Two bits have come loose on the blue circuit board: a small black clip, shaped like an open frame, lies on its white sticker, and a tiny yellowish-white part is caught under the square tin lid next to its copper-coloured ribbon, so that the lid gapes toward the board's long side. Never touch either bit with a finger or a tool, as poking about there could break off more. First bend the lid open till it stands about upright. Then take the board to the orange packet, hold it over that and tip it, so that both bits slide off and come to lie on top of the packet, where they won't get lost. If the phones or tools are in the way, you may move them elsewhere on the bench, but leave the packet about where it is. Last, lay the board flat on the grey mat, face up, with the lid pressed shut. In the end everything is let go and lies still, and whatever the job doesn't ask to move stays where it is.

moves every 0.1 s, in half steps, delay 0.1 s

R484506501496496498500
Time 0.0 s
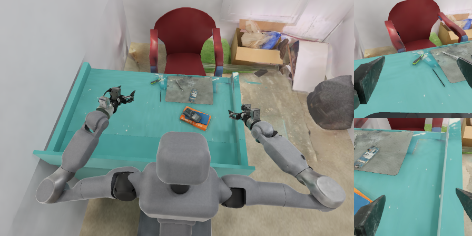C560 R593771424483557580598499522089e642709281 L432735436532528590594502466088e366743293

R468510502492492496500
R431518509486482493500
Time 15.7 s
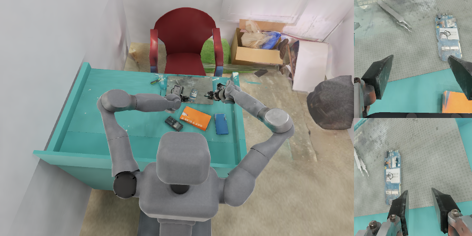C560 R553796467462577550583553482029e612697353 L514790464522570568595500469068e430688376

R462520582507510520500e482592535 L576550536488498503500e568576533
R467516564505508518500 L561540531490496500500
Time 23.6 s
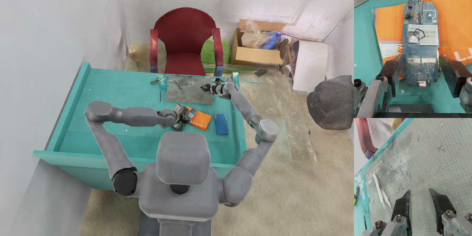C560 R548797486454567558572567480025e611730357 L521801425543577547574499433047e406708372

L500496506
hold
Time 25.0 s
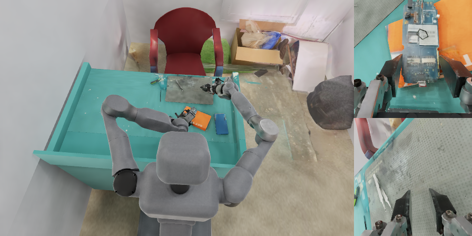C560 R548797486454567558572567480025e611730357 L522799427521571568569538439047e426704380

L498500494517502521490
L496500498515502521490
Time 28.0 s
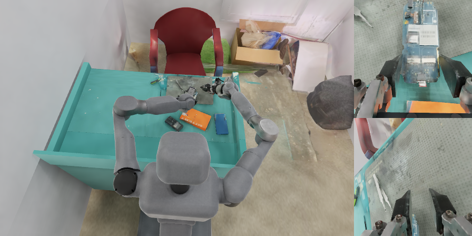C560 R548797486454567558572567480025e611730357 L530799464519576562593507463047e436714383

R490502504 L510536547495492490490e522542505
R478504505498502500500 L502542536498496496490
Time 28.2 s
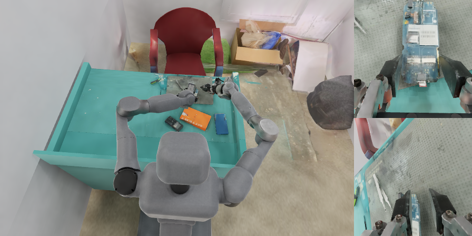C560 R548797486454567558572567480025e611730357 L531801469521577561594501466047e438717384

R457508510498504500500 L503536514
R443508513500506500500 L500520506
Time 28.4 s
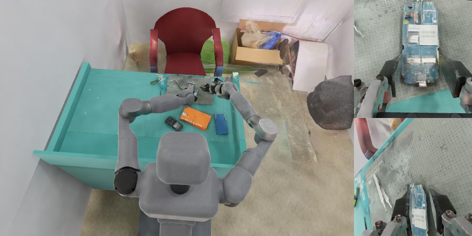C560 R546798486455568558572566478025e610730358 L532806472521577560594500467047e440720384

R451508510e475524515 L498510504
R464508504e482524509 L500506502
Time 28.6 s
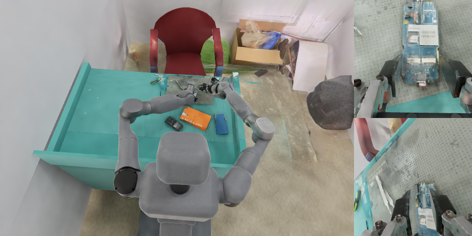C560 R541798488456568559571566477025e607731359 L532807472521577560594500467047e440722384

R482504503
R494502502
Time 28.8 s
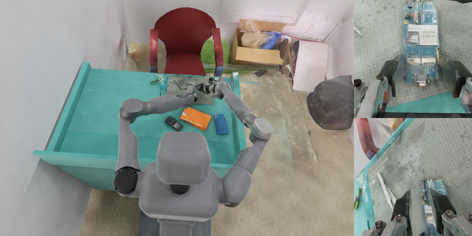C560 R538799488456568559571566477025e606733360 L532807472521577560594500467047e440722384

hold
hold
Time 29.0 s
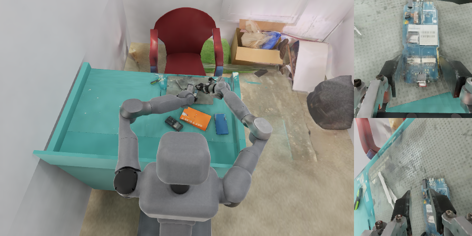C560 R537799488456568559571567477025e605733360 L532807472521577561594500467047e440722384

hold
R490504505
R476506509500502502500
R474512507
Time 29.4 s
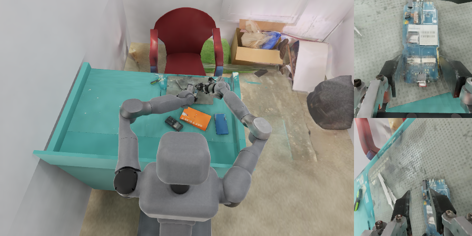C560 R536799489456567559571567477025e604733361 L532807472521577561594500467047e440722384

R482516503
R500512500
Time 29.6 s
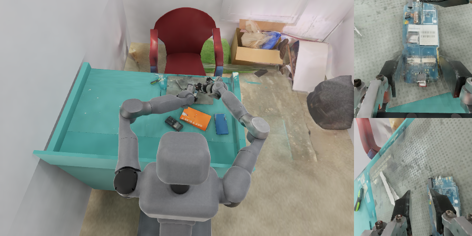C560 R534800490456567559570567477025e603734362 L532807472521577561594500467047e440722384

R510508496
R516508493
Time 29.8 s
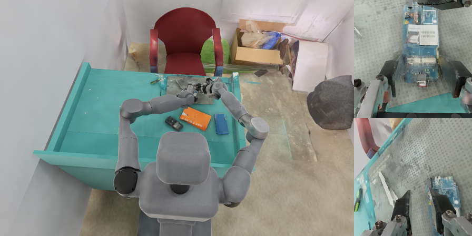C560 R534801490455567559570567477025e603735362 L532807472521577561594500467047e440722384

R519510489e513514489
R513514487e511516489
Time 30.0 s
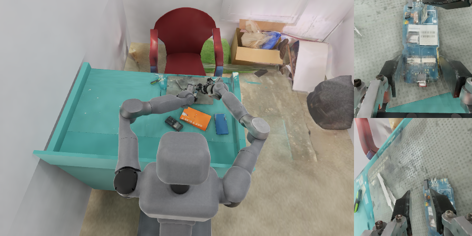C560 R536801489456567560570567477025e604735361 L532807472521577561594500467047e440722384

R509512488
R504508492
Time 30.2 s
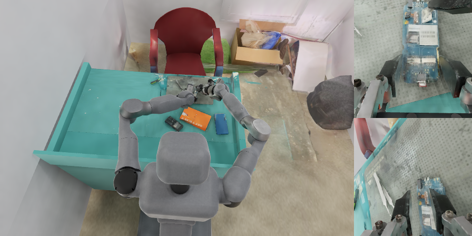C560 R537803488456567559570567476025e605736360 L532807472521577561594500467047e440722384

R502510496
R500512496
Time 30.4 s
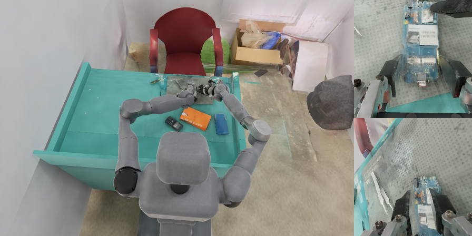C560 R538803488456567559570567476025e605737359 L532807472521577561594500467047e440722384

R500510496
R502510498
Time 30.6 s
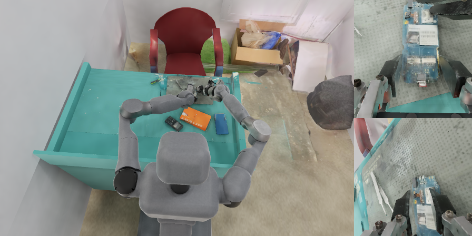C560 R538804488456567559570567476025e605737359 L532807472521577561594500467047e440722384

R500512498
R500512498
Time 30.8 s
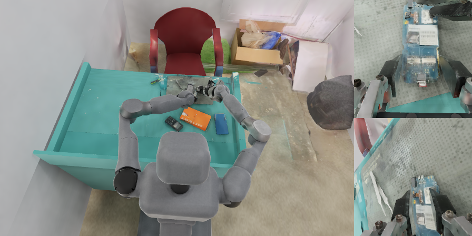C560 R537804488455567560570567477025e605738359 L532807472521577561594500467047e440722384

R500510498
R500510496
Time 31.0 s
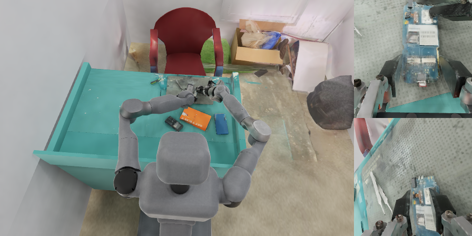C560 R537805488455567560570568477024e605738359 L532807472521577561594500467047e440722384

R500510496
R500510496
R500510496
R500508496
R500508496
R504496496 L500502500500500500514
R508484496 L500502500500500500510
